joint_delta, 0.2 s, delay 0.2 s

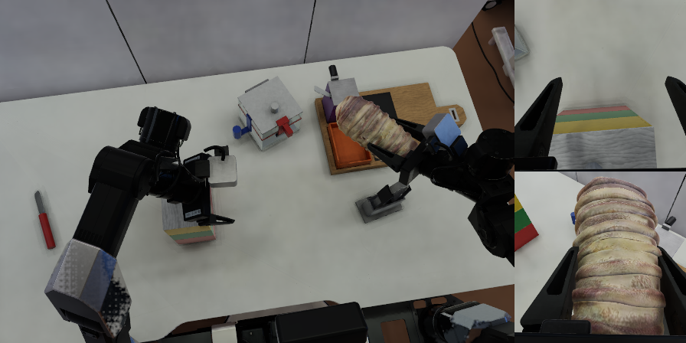R joints 7 79 -51 -11 34 -8, 336 -195 252, 72 64 -28, 66 -75 -3, 61. L joints -26 114 -121 78 -36 62, 282 89 201, -5 -64 -77, -100 8 0, 90. Camera 71 65 922, 32 -5 -95, -15 -99 0

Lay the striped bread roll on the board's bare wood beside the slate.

R430523566416455515484 L508500501500500501501
